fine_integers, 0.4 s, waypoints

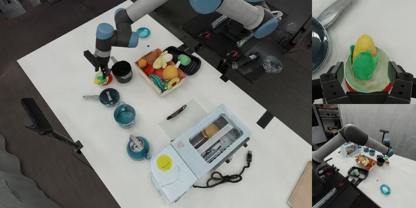R 832 -313 101, 31 -9 -95, 2 -99 10, 56. Camera 1043 380 1018, -30 -33 -89, -74 67 0
83190,-31326,10087,30039,534,4692,5559

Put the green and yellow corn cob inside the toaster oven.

84909,-31518,5653,29953,98,4712,5563
